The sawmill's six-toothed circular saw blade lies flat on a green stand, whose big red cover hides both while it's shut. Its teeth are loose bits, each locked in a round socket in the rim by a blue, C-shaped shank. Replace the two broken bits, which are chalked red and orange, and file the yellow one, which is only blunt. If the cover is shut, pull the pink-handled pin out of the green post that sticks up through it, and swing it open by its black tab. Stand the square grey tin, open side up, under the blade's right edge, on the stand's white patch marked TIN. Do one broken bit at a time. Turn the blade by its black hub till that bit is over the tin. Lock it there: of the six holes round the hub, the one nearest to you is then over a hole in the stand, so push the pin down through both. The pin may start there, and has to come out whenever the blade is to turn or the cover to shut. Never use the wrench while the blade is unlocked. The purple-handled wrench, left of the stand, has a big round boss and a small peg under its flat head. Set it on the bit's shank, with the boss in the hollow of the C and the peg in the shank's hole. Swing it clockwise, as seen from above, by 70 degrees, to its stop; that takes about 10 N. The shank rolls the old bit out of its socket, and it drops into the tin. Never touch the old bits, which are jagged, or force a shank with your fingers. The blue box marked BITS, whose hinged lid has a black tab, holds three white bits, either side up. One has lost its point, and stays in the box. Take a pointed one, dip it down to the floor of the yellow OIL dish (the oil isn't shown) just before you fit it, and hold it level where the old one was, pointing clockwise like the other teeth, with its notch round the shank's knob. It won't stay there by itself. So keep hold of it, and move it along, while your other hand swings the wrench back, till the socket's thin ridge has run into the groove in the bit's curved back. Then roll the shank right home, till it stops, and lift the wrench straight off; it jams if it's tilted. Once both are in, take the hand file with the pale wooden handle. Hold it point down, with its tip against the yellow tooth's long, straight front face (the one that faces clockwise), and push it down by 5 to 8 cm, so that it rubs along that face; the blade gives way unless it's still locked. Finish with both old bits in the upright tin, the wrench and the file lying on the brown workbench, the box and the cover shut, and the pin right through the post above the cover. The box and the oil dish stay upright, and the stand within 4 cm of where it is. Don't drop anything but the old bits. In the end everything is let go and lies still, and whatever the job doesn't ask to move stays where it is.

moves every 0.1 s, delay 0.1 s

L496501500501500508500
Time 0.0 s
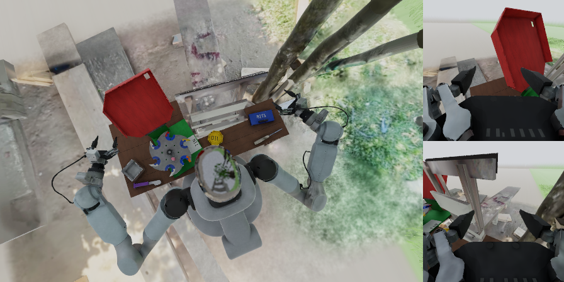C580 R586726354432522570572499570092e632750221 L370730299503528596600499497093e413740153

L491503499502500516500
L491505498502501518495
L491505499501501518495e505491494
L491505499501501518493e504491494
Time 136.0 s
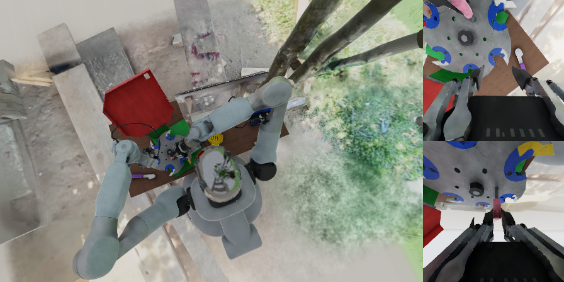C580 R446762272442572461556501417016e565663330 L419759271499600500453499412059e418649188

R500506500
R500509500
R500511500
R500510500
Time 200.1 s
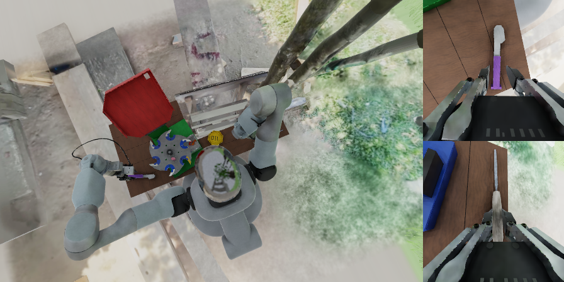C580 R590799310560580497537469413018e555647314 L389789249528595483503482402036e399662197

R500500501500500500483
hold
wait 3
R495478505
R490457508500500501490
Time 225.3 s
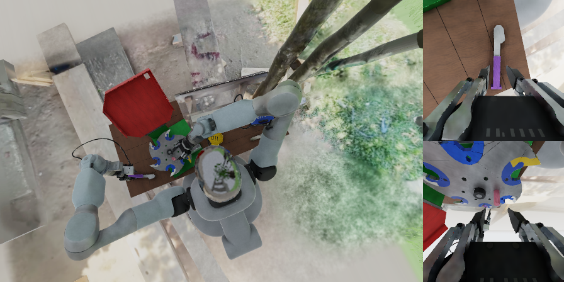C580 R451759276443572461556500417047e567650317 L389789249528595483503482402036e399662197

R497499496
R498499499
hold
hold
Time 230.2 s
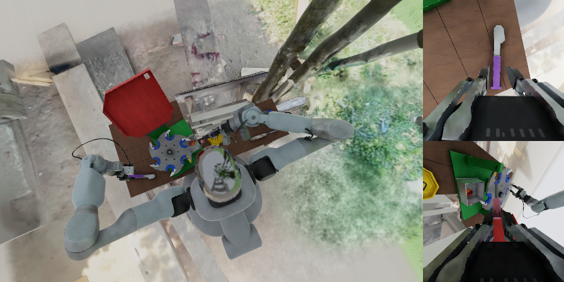C580 R490748298421556475459421454016e638697298 L389789249528595483503482402036e399662197

R511508505485511497490
R508508504484510497490
R506508504484510496490
R504509504485510494490
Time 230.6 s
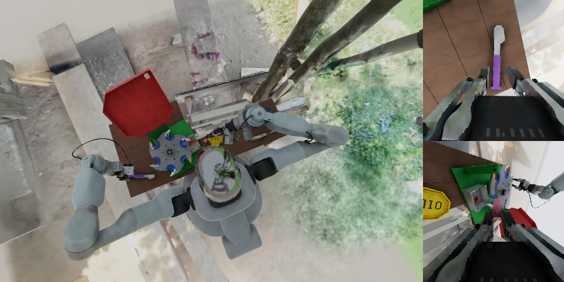C580 R495751299420555475449416481016e642709294 L389789249528595483503482402036e399662197

R502509503484509493490
R503510501485508492490 L498494514503494498500
R502510501486507492490e493478508 L495487528505488495500
R502507500491504494490e495487506 L492489523504490497500
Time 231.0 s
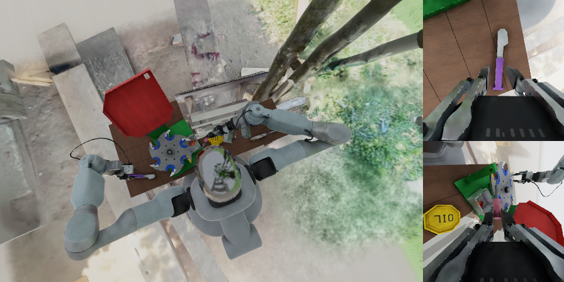C580 R495754300422557473440420507016e640702296 L389788252532594488508484402036e398663197

R502505500492504494490 L491490522505491498492
R502505498489506493490 L493486528507489496493
R502505499491505494490 L491486527507491497494e499499504
R502505498491504494490 L490486527506491497494e499499505
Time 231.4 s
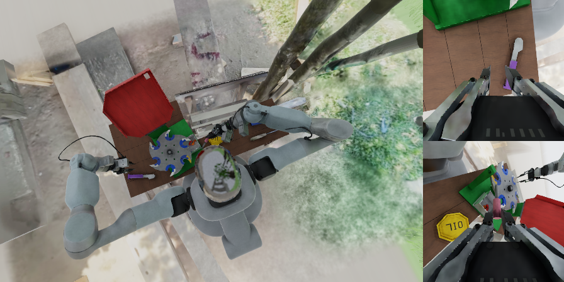C580 R496756299425559470434428523016e637695298 L387783263538593501522492403030e397665196

R503506496489505492490 L490485529506489496495
R503505498491505493490 L490487525506490496500
R503504497491505493490 L490486525507491496495
R504505495489506492490 L489483529507489495495e498502503
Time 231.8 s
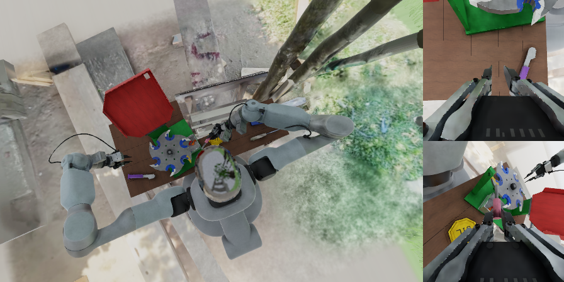C580 R497757298429562467430439538016e634688300 L384777274542589515535498407024e396666197

R504505496491504493490 L490484526506490496500e499499504
R504504496491504493490 L488486524506491497494
R505505496490506492490 L489483528507490495495
R504504496492505493490e497497503 L489484526506491495500
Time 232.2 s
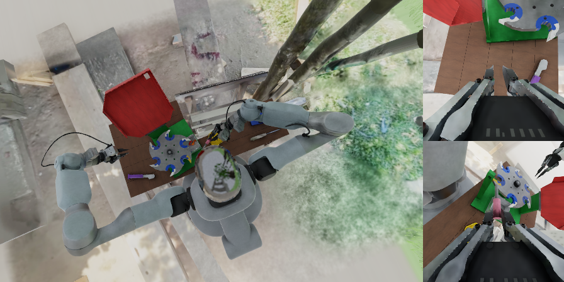C580 R498759296433564463428454551016e631683302 L380770285545584530549504413018e395668198

R505504494491505493490 L489484525506491495495
R505503493490506492490 L488482527506490494495
R505504495491505493490 L488483524506491495500
R505505494491505493490 L487482524506491495500
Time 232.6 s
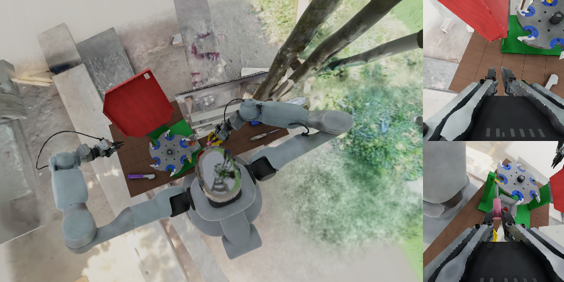C580 R500760294436566460428469563016e629681303 L376763296547577543561507421013e392671197

R506506494490506492490 L486480526507490493500
R506505494492505492490 L486481524506491494500
R506504494491505492490 L485481522506491494495e495506504
R506504493490506491490 L484478524507491493495
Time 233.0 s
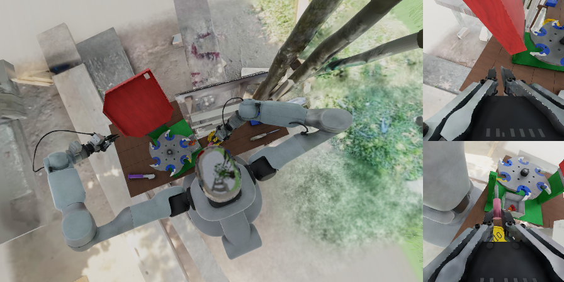C580 R501761292440567456432485571016e627678304 L371755306547568556572508431011e390675197

R506505494491506492490 L484481521505491494500
R506505493492505492490e497498503 L485481522505491494500
R506504493491505492490 L486478524506492493500
R505502493492505493490 L486481521506493493500
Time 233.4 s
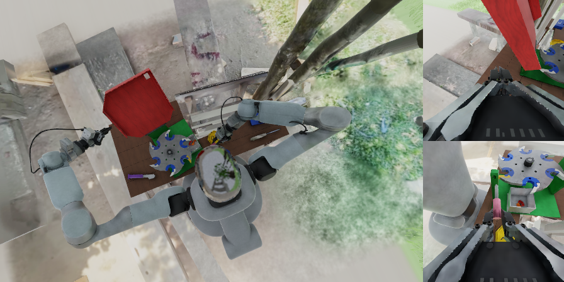C580 R504763289444568452438503578016e625676305 L365746316546558568581506441004e388678199

R503502496496503496490 L491489512504495496500
R503502496496502496490 L493490509503496497500
R503502496495503496490 L495488511503496496500
R503502497496502496490 L494489511503496497500
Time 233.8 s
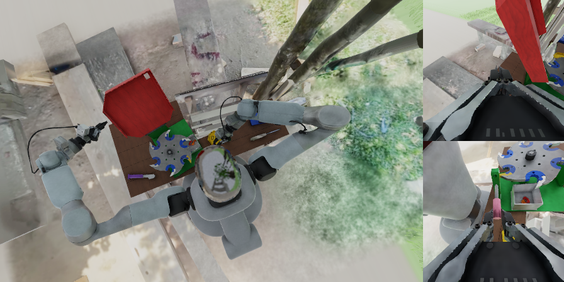C580 R505764288446568450442513581016e624675305 L361741321544550574585503447004e387680199

R503501497497502497490 L495492509502497498500
R502501497497502497490 L496493507502498498500
R501500496497501498490 L497494506501498498500e498506499
R502501497 L497495504501498498500
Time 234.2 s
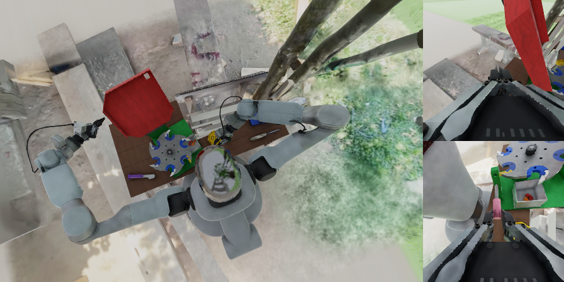C580 R505764287448568449446520582016e623674306 L360737325543546578587501451004e386681200

R502501498498501498490 L497495504
R502501498 L497496504501499499500
R501501498498501499490 L498496504501498499500
R501500498498501499490 L498496504
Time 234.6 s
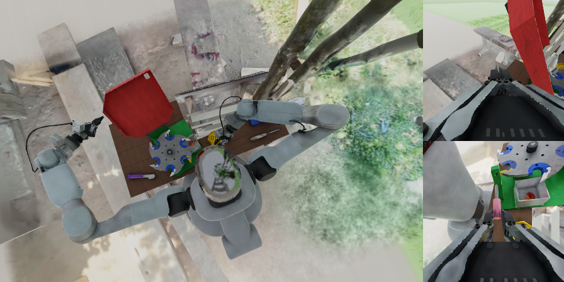C580 R506765287448568448447522582016e623673306 L359736326542545579588501453004e386683200

L500497502
hold
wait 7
L512500508
L525500516
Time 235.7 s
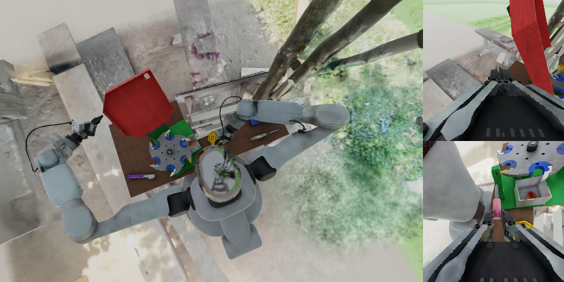C580 R506765286448568448448523582016e623673306 L359735328541544580589501454004e386682200

L522500511
L521496504500501499500
L522492503
L524485492
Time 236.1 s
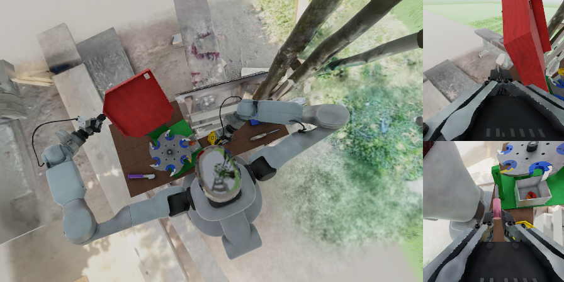C580 R506765286448568448448524582016e623673306 L367734332541544580589500454004e387681198

L520480480e509500471
L516482483e508502476
L520482482
L523480477
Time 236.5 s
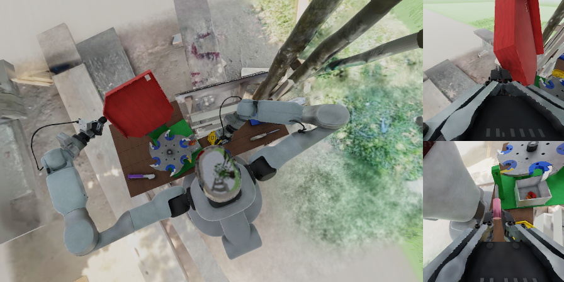C580 R506765286448568448448524582016e623673306 L372728326540545580589500455003e391679189

L521484480501502499505
L522486479501502499505
L525486474501502499505
L522489478501502499505
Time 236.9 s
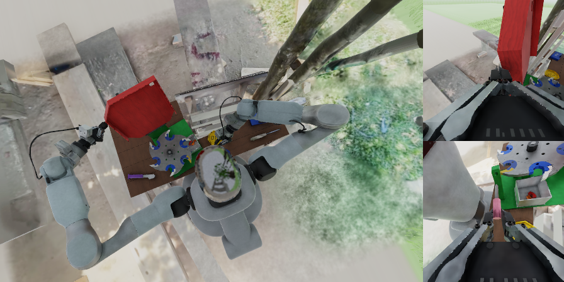C580 R506765286448568448448524582016e623673306 L378722316540544580590500456002e398675181

L522492478
L525493473
L523495478
L523498478
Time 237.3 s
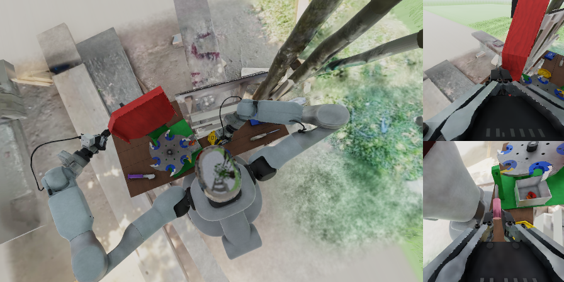C580 R506765286448568448448524582016e623673306 L384718307540544581590501456003e407670172

L526499472
L523500476
L523503477
L525506473
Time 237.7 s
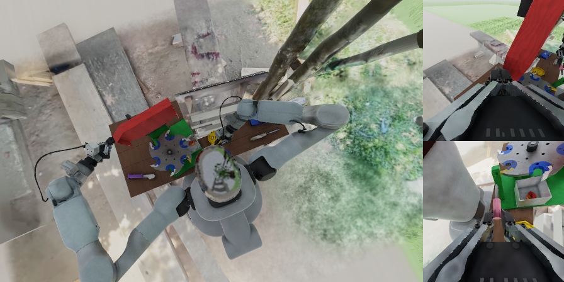C580 R506765286448568448448524582016e623673306 L390717297540543581589501455003e416667166

L522506477
L521509478
L523513474
L520512478
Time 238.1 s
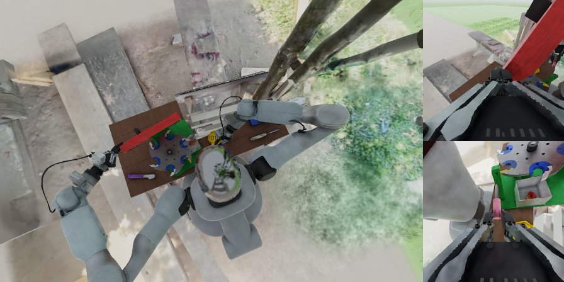C580 R506765286448568448448524582016e623673306 L397720287540543581589501455003e425666160

L520514478
L521517475
L518516479
L517518481
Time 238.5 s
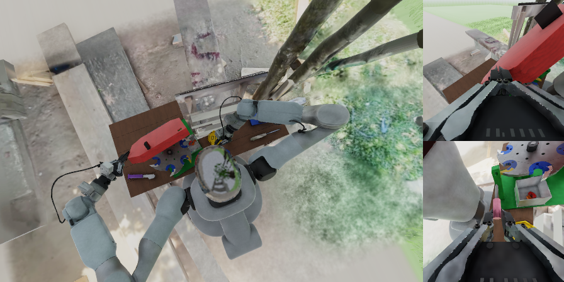C580 R506765286448568448448524582016e623673306 L404725278541543581589501455004e434666155

L518522478
L516519481
L515521483
L515526481
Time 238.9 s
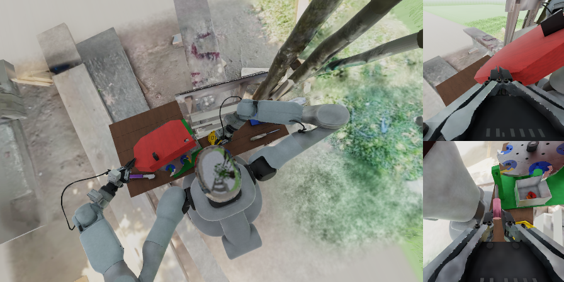C580 R506765286448568448448524582016e623673306 L409732270541543580589501454004e440666152

L513522484
L511523487
L511528485
L510524488
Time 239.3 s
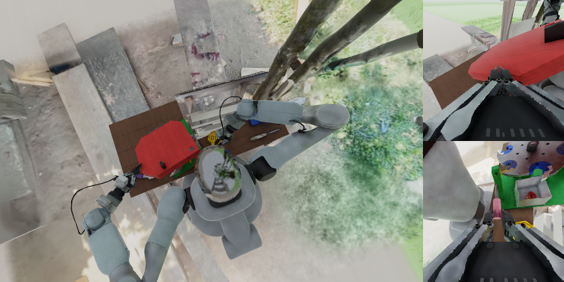C580 R506765286448568448448524582016e623673306 L413742264541543580589501454004e443667151

L509525490
L509531489
L508526491
L507525494
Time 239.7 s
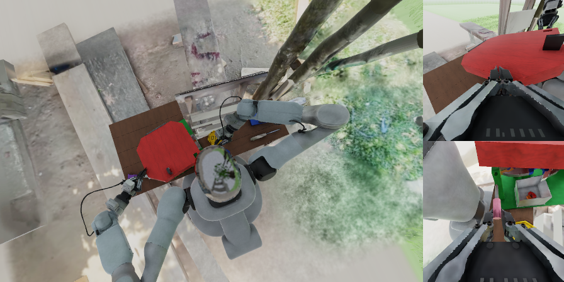C580 R506765286448568448448524582016e623673306 L416753259541543580589501454004e441669150

L506528495e491518491
L506523495e494521489
L503513498
L501511499
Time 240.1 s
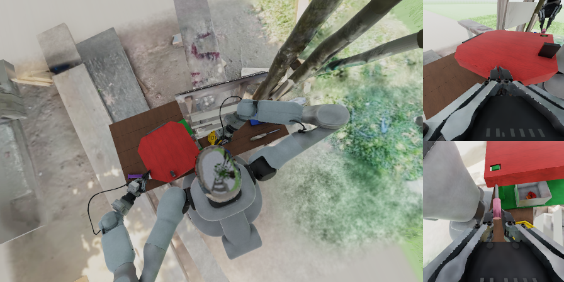C580 R506765286448568448448524582016e622673306 L418762257542543580589500454004e439674147

R494500500 L501510499
R489500501 L501508499e500514493
R488500502 L501507499e502515491
R492500502 L501504499
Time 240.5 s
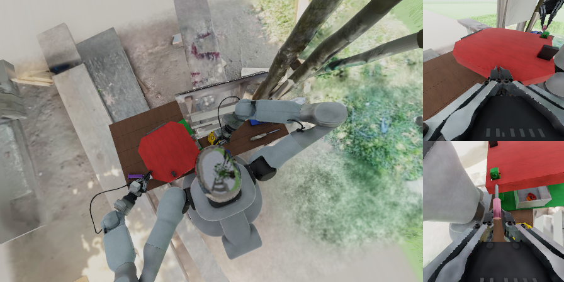C580 R503765286449568447448524582016e620672308 L418765257542543580589500454004e438678146

R493500501 L501502499
R493500501 L501502499
R493500502 Le503508495
R493500502 Le503509494
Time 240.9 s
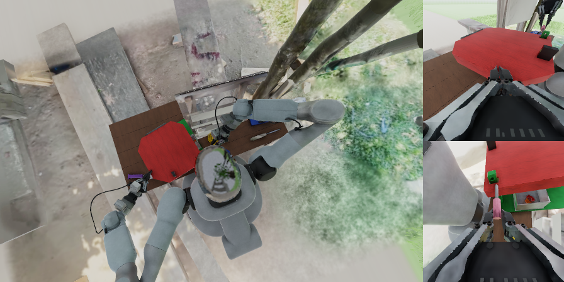C580 R501765286449568447448524582016e617670310 L418766257542543580589500454004e438679145

R494500502
R494500501
R494499501
R496499501
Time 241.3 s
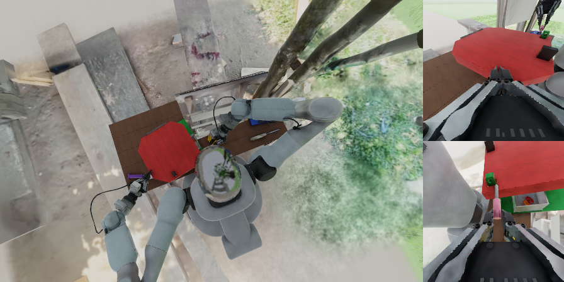C580 R499765286449568447448524582016e614669312 L418766257542543580589500454004e439681144

R498500501
R498500501
hold
hold
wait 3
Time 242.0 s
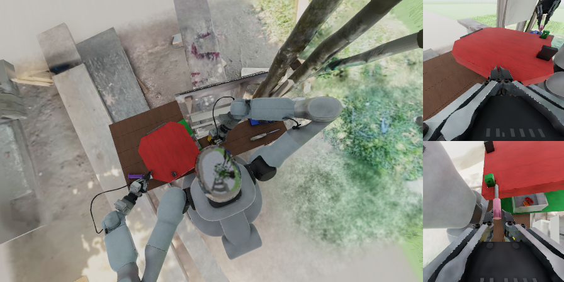C580 R498765286449568448448524582016e614669312 L418766257542543580589500454004e439681144

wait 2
R502500495
R503500490
R504500488499500501490
R504500489
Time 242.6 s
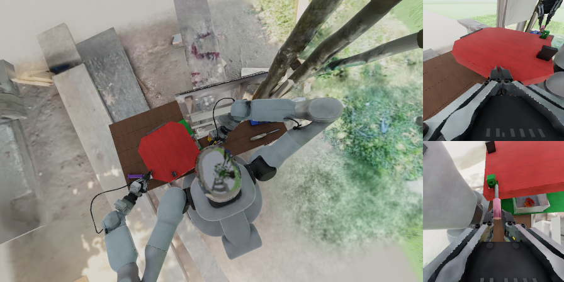C580 R498765284448568448448523582016e615669312 L418766257542543580589500454004e439681144

R503501493
R501501495
R499501497
R499501497
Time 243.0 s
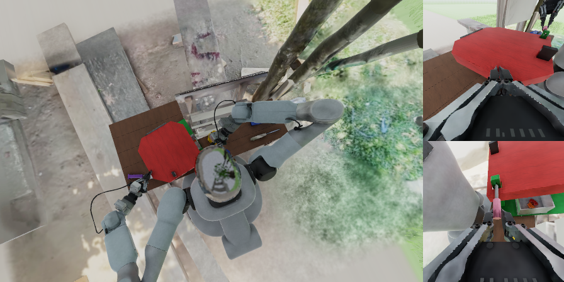C580 R499765282447567447448523582016e616670311 L418766257542543580589500454004e439681144

R499500498
R498500497
R497500497
R498501497
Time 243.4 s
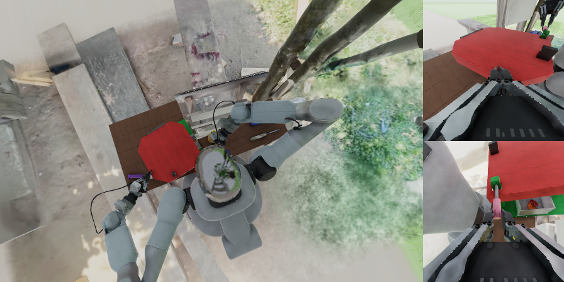C580 R498765281447567447448523582016e615669311 L418766257542543580589500454004e439681144

R498501497
R497501497
R498501498
hold
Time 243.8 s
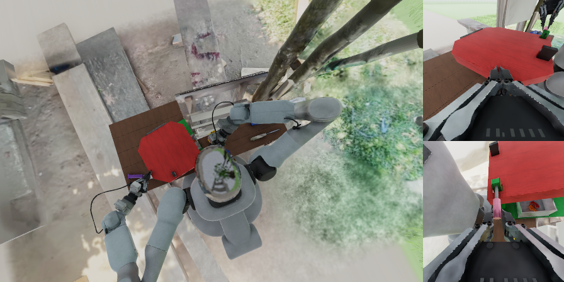C580 R497764280447567447448524582016e614669312 L418766257542543580589500454004e439681144

hold
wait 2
R499501499 L500494500
R497501498 L500488500
R496500497 L488480496
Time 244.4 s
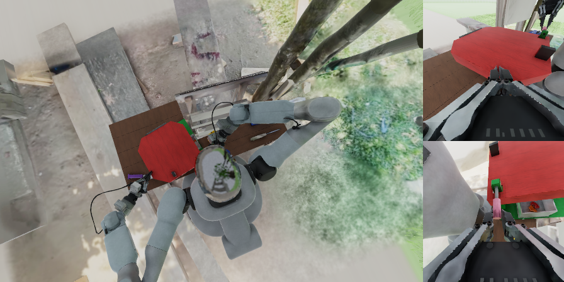C580 R496765280447567447448524582016e613668313 L419765256542544580589499454004e440681144

R497500498 L479477490
R498500498 L475481489
R496500497 L477481491
R495500497 L481480493
